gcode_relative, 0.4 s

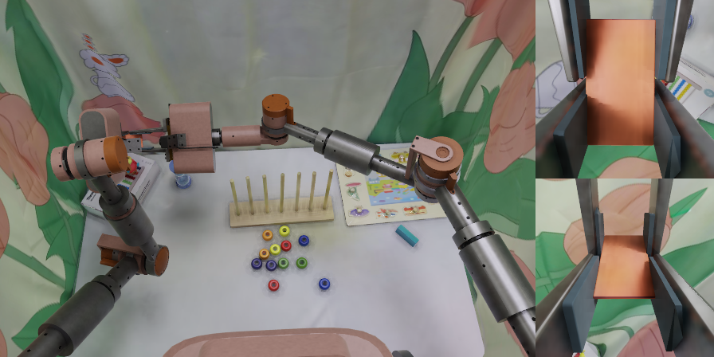R 528 267 353, 0 100 0, 77 0 63, 28. L 527 297 355, 63 0 -78, -78 0 -63, 28. Camera -8 -2 1171, 47 0 -88, -4 -100 -2

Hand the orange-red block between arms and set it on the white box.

T1 G91 G1 X0.2 Y-0.2 Z0.3 A0.0 B0.0 C0.0 S51.4
T2 G91 G1 X0.0 Y0.0 Z0.0 A0.0 B0.0 C-0.2 S0.0
